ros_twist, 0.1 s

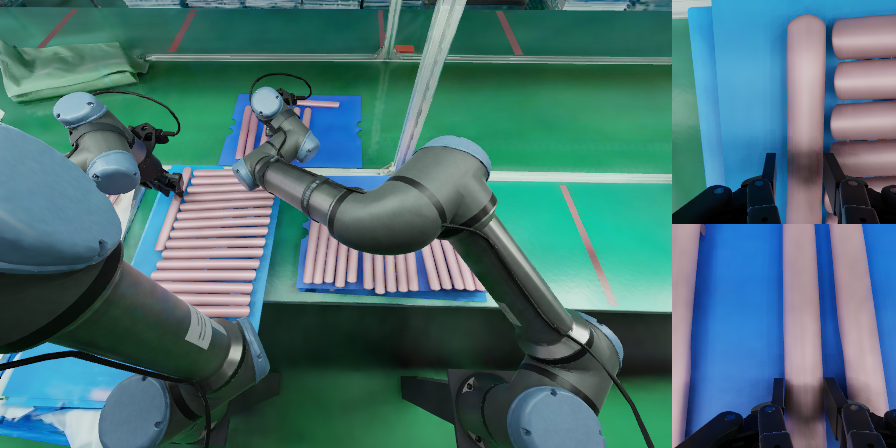R 782 196 18, 49 0 -87, -1 -100 0, 29. L 506 497 83, 9 0 -100, -4 -100 0, 34. Camera 77 9 733, 46 2 -89, 3 -100 -1

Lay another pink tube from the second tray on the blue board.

right_twist: {linear: {x: 0.001, y: 0.002, z: 0.004}, angular: {x: 0.00, y: 0.03, z: 0.01}}
right_gripper: {position: 0.040}
left_twist: {linear: {x: 0.001, y: -0.002, z: 0.006}, angular: {x: 0.00, y: 0.00, z: 0.00}}
left_gripper: {position: 0.033}
